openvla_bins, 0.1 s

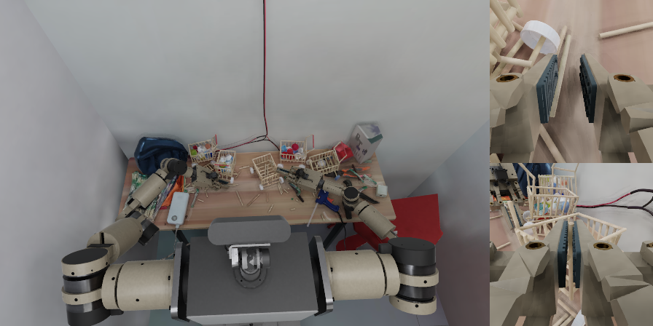R 156 33 1307, -83 -28 47, 48 -78 39, 4. L -92 102 1399, 71 30 64, 12 84 -52, 17. Camera 1267, -2 -52 -85

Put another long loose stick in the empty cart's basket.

128 128 128 128 128 128 6 128 128 129 128 128 128 62
